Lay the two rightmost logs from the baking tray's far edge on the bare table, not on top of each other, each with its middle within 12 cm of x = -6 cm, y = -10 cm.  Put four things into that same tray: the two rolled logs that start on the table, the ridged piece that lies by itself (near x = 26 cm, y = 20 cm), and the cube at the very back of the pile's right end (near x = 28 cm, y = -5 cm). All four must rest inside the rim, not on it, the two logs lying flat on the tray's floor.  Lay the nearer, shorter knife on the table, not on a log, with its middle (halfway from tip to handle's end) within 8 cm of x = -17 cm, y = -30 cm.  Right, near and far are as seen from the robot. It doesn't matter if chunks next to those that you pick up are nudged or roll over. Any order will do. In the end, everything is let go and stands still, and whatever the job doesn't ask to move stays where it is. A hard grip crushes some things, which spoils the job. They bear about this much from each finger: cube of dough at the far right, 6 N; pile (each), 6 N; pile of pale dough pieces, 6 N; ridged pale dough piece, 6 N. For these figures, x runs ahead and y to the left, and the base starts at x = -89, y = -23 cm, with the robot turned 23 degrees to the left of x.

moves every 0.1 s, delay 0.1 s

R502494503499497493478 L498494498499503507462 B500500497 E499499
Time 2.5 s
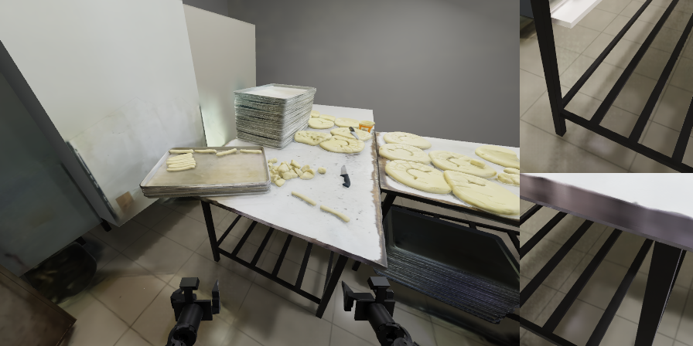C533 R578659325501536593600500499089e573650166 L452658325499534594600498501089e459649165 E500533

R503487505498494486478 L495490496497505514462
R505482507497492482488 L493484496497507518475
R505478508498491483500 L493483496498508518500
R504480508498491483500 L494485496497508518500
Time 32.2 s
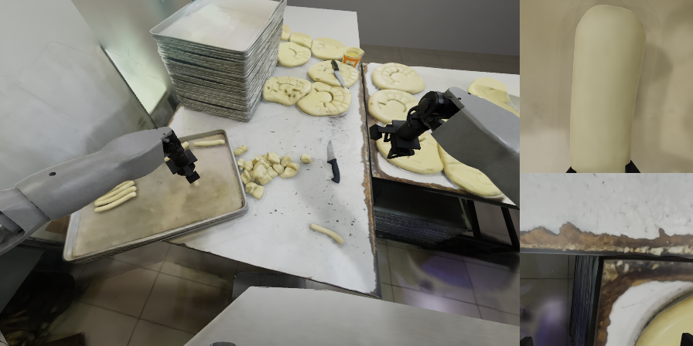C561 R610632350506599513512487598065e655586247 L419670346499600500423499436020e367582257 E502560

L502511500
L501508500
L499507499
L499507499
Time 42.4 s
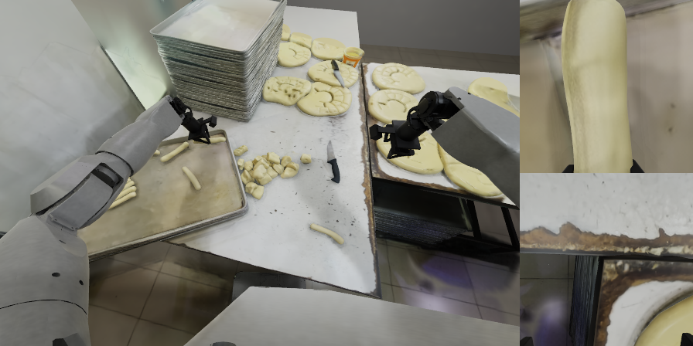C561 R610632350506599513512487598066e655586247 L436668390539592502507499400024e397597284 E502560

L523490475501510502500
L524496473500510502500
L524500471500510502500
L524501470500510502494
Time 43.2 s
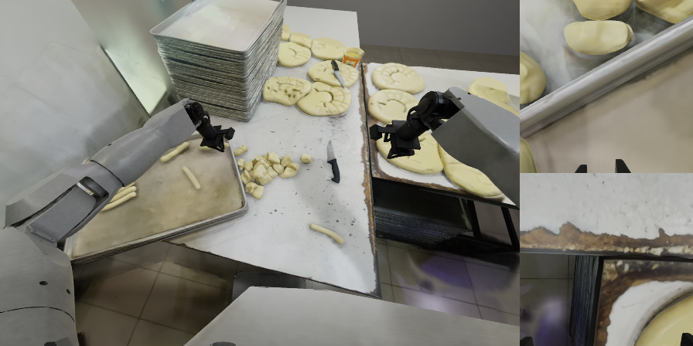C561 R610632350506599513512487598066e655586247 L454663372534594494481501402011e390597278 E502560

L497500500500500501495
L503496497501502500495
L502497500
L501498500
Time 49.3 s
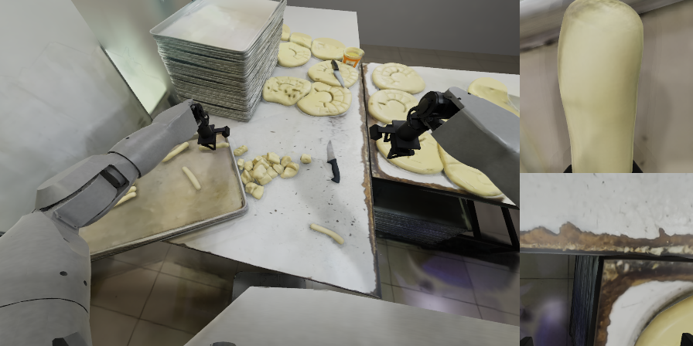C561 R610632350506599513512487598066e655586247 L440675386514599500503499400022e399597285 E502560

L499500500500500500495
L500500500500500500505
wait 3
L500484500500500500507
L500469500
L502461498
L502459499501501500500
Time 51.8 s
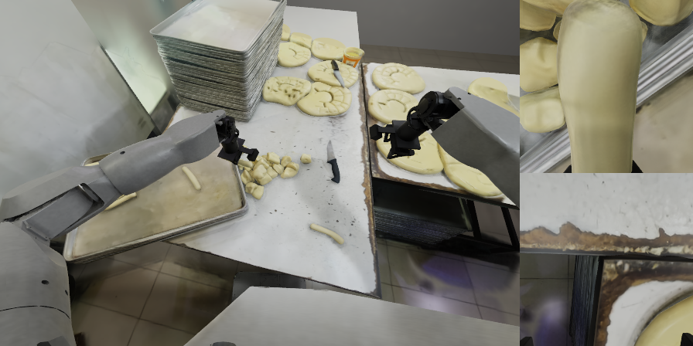C561 R610632350506599513512487598066e655586247 L472660354509600502460505409022e389595278 E502560

L520501478500509502500
L526499473500511502500
L519498480499507501500
L520498482500507500500
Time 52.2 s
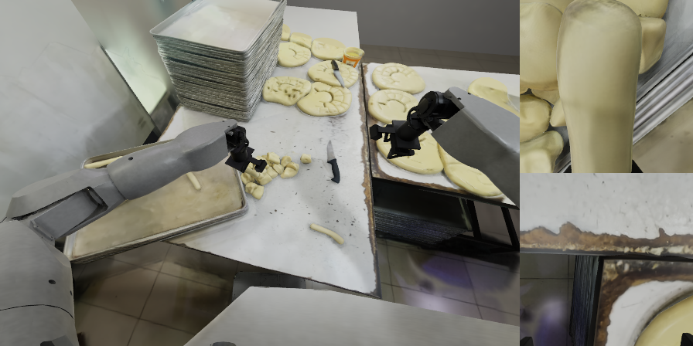C561 R610632350506599513512487598066e655586247 L480661345507600501450504414022e391596279 E502560

L521499479501509501500
L525500473500511502500
L519499481499507501500
L520498482500507500500
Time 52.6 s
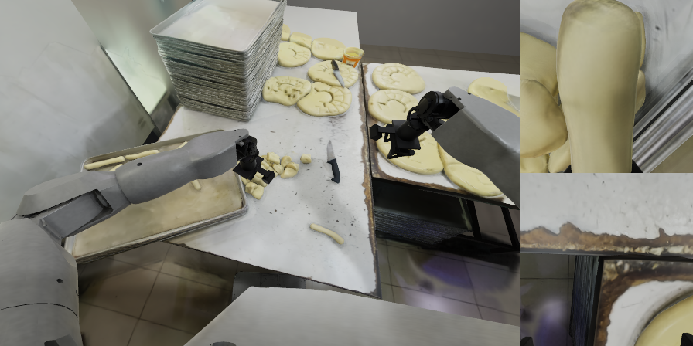C561 R610632350506599513512487598066e655586247 L488663337506600500440504420022e393598280 E502560

L522498480501509501500
L525499474500511502500
L519498480499507501500
L521497483500507501500
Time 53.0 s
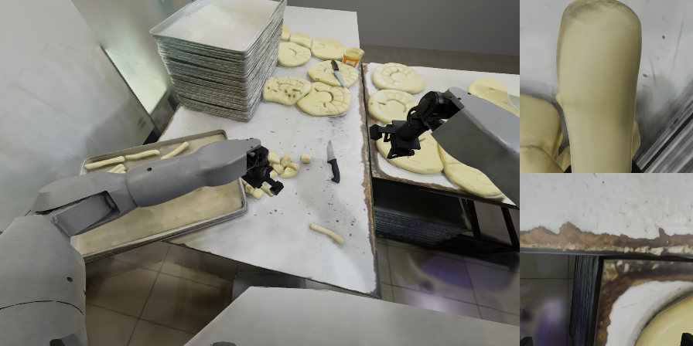C561 R610632350506599513512487598066e655586247 L496664329505600500432503427022e396599281 E502560

L521499481501508502500e512498510
L525500476500510502500e514498512
L520496482499507500500
L519497485500507500500
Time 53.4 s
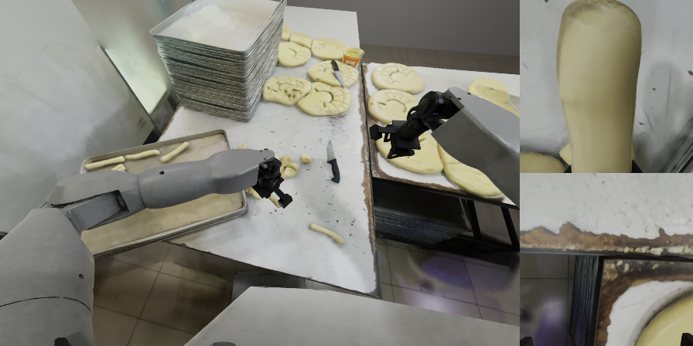C561 R610632350506599513512487598066e655586247 L504666321503600500424502435022e401600284 E502560

L519502482501508502500
L524505476501510502500
L520501480499508501500
L519503483499507501500e514498510
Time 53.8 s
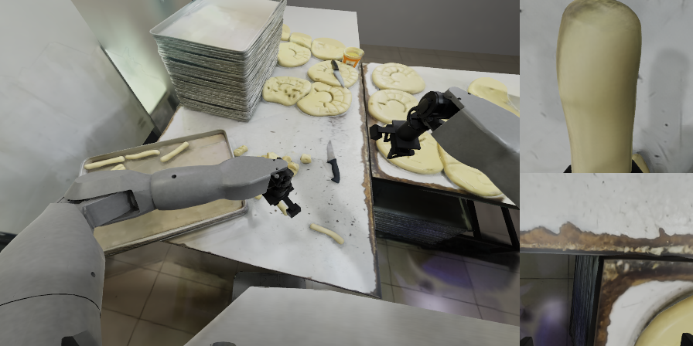C561 R610632350506599513512487598066e655586247 L512668314502600501418502443022e406602287 E502560

L518508482500508502500e517500509
L520510481501509502500
L524513480500509501500
L522519479499508501500
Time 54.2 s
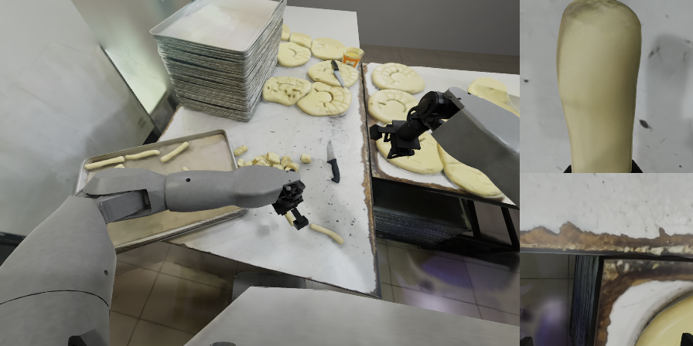C561 R610632350506599513512487598066e655586247 L519671307501600501412501453022e412604289 E502560

L512515486499505501500
L507516491500503501500
L504517496e508515491
L503515499500501502500e507515490
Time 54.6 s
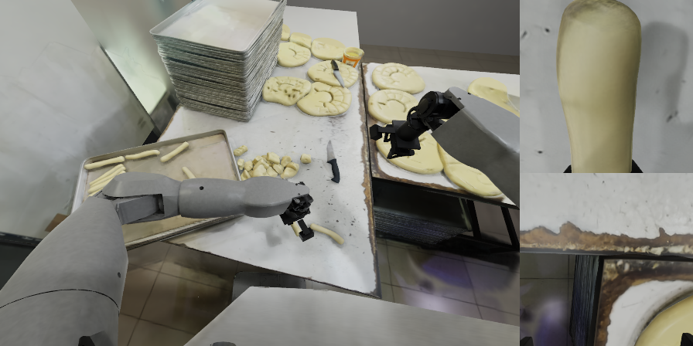C561 R610632350506599513512487598066e655586247 L524679302501600501409501459022e418608288 E502560

L502515494
L500513494
L499510499
L499508501e501508492
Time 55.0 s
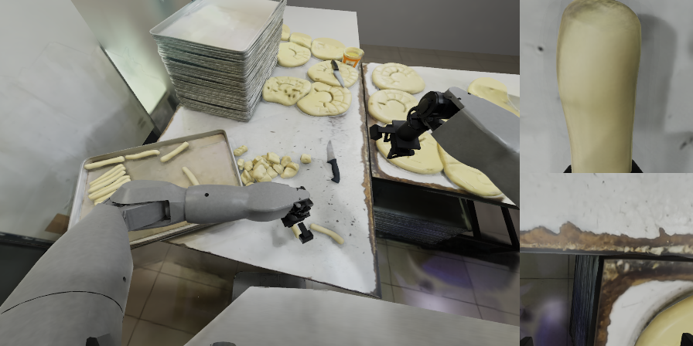C561 R610632350506599513512487598066e655586247 L525685300500600500409500460022e420613285 E502560

L499507501e501509491
L499507498
L498508496
L499507498
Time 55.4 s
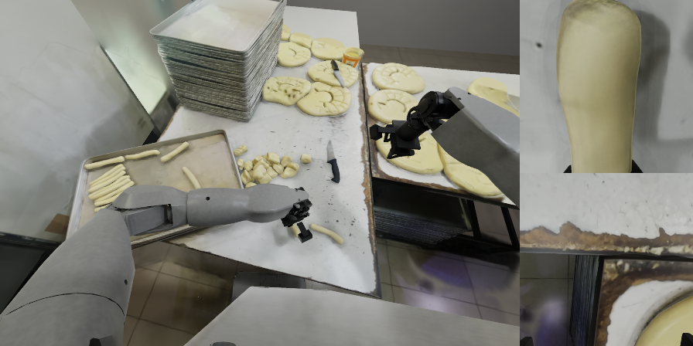C561 R610632350506599513512487598066e655586247 L525688302500600501409500459022e420615283 E502560

L500504500
hold
Le500503496
L499498500e500502496
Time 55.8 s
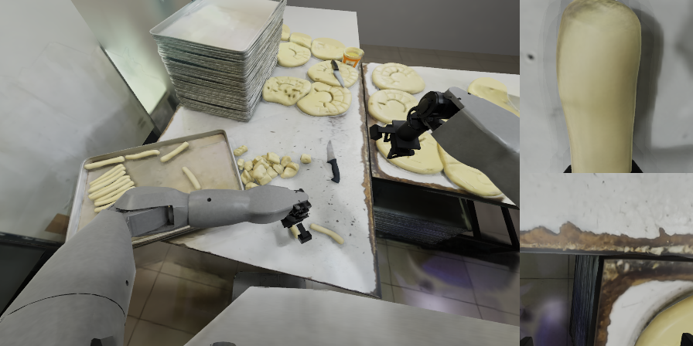C561 R610632350506599513512487598066e655586247 L525690301500600501409500460022e420616283 E502560

L499499498
L499499500
L499498501
hold
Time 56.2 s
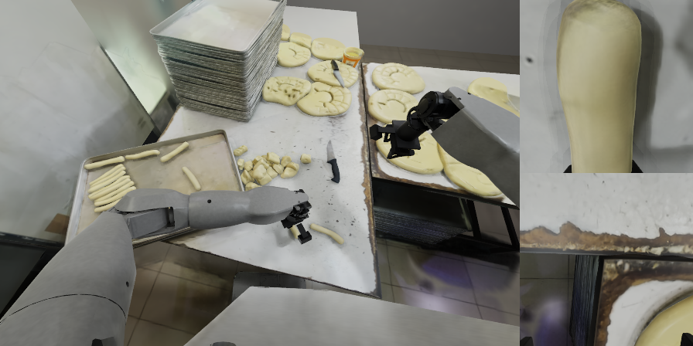C561 R610632350506599513512487598066e655586247 L526690301500600501408500460022e421617282 E502560

hold
L499499500500501500539
L499499500500501500539
L500499501501500500526
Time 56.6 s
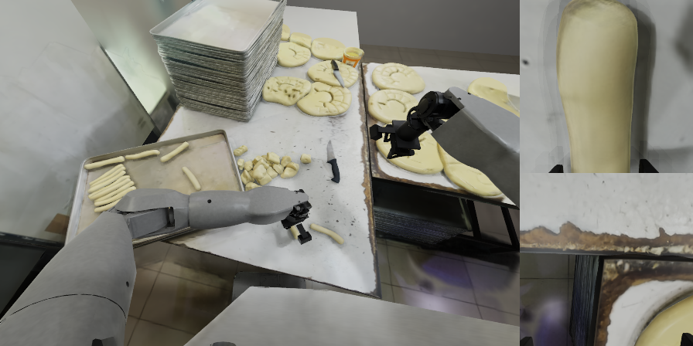C561 R610632350506599513512487598066e655586247 L525690301499600500408499460044e421617282 E502560

L500499501501500499507
hold
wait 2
L501484500
L501470500
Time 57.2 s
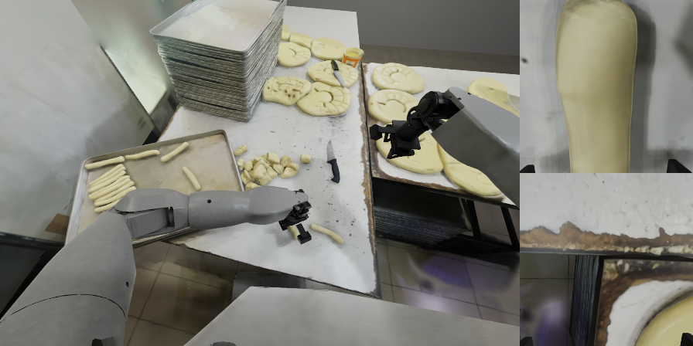C561 R610632350506599513512487598066e655586247 L525690301499600500408500460060e420617282 E502560

L506465498499497498500
L512468501499494497500
L517477497498491496500
L522483493496490494500
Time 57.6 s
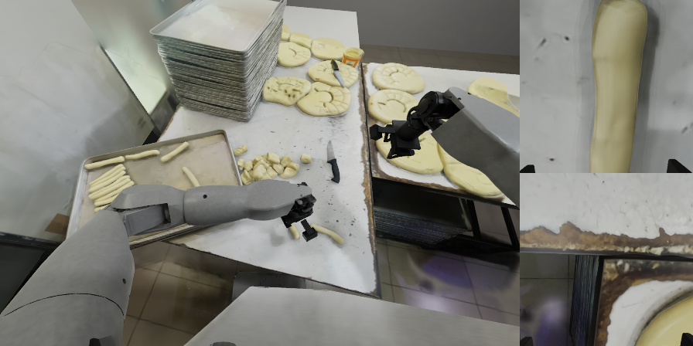C561 R610632350506599513512487598066e655586247 L528678301502600499411502454060e420615283 E502560

L529487488494488492500e513505500
L533491486493485492500e515509497
L534493488493484492500
L536495487493484492500
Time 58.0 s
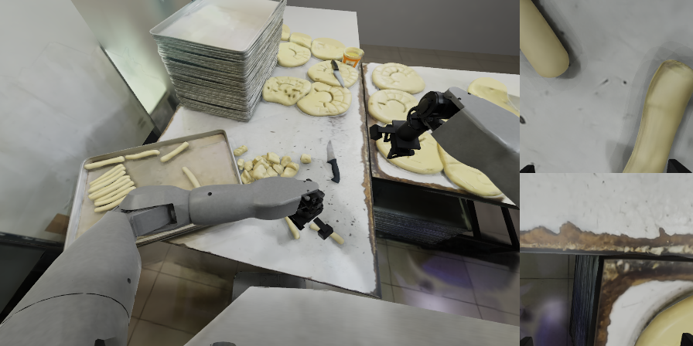C561 R610632350506599513512487598066e655586247 L539673298513599494422506438060e425618283 E502560

L534498485491484493500
L535498485490484493500
L532501486491486493500
L528504488492488494500
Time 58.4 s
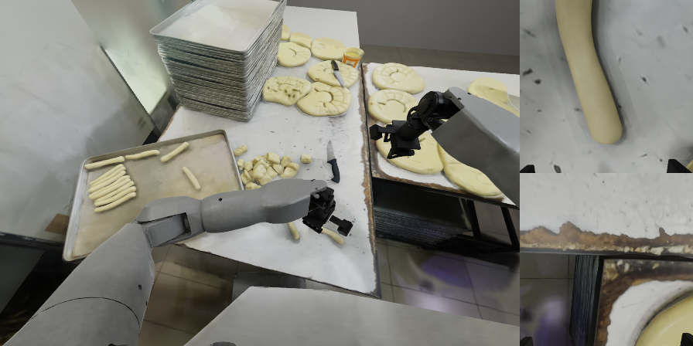C561 R610632350506599513512487598066e655586247 L552671294525596488439506421060e433626277 E502560

L524510488492490496500
L522514490493490496500e521523470
L518520491494492497500e518523468
L513526490495495498500
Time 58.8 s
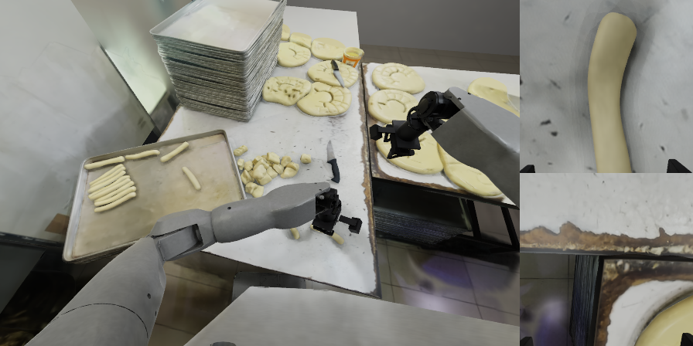C561 R610632350506599513512487598066e655586247 L561674293534593484452503413060e439633269 E502560

L507521490496498499500
L504515495
L502514499
L502512501e506506487
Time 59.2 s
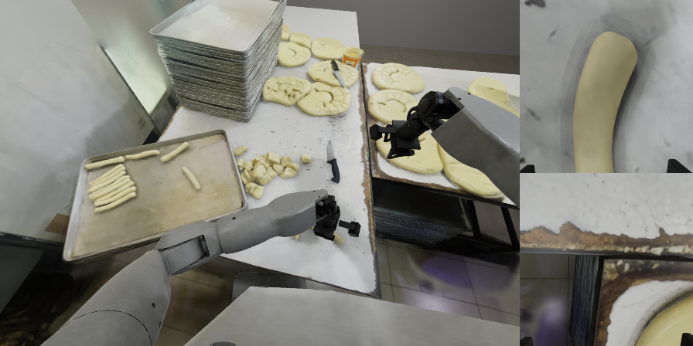C561 R610632350506599513512487598066e655586247 L563683290536592482455500411060e442638262 E502560

L501510500e506507486
L502510495
L502509493
L501507497
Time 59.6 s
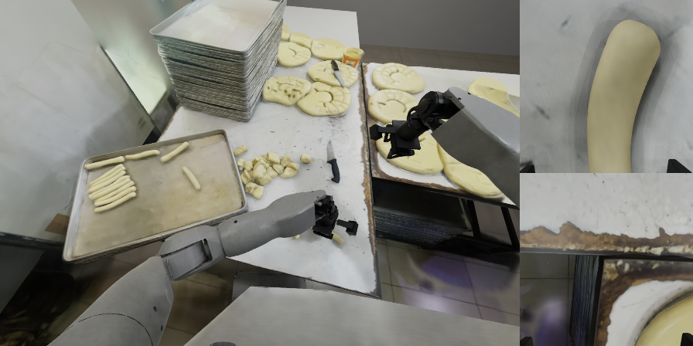C561 R610632350506599513512487598066e655586247 L564687291536592483455501411060e444640259 E502560

L501507499
L501507499
L501505498e504503492
L501502497e503503493
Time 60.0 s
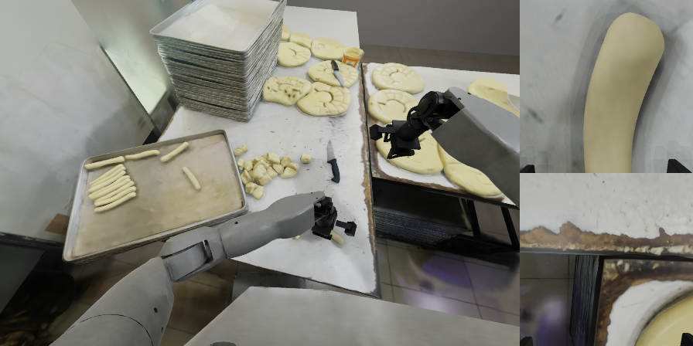C561 R610632350506599513512487598066e655586247 L563690291536592483455501411060e444640258 E502560

L502500496
L501499498
hold
hold
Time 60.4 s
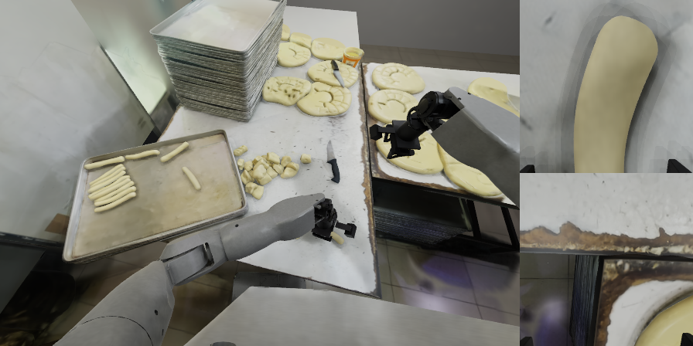C561 R610632350506599513512487598066e655586247 L564690290536592482455500411060e445641256 E502560

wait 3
L501499500500500500460
L500499500500500500460
L500499500500500500471
L500499500500500500492
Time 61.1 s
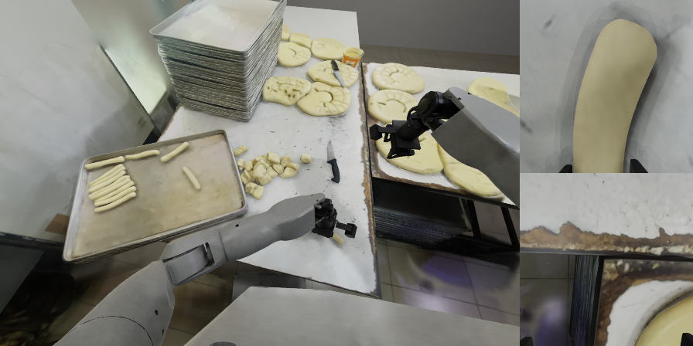C561 R610632350506599513512487598066e655586247 L564690290536592482455500411024e445641256 E502560

hold
hold
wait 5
L499484500500500500495
L499470500500500500507
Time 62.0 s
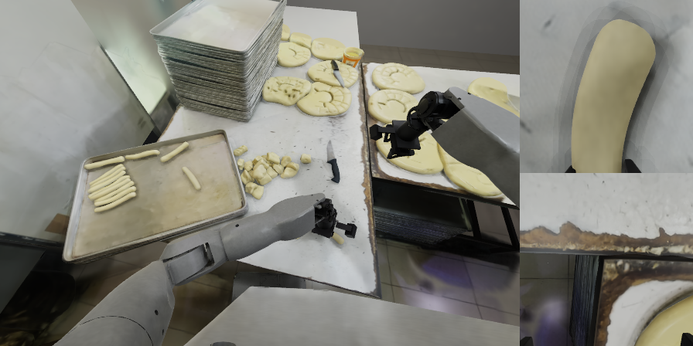C561 R610632350506599513512487598066e655586247 L564690290536592482455500411021e445641256 E502560

L494465503
L488467509
L475475511501501500500e482495503
L468480511501502501500e476495501
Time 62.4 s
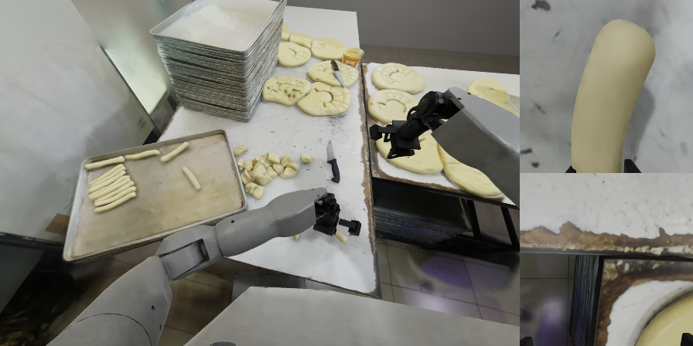C561 R610632350506599513512487598066e655586247 L561678290536591481454500411021e442639259 E502560

L476487508
L474492505500502501500
L469492506500503500500
L464489508500503500500
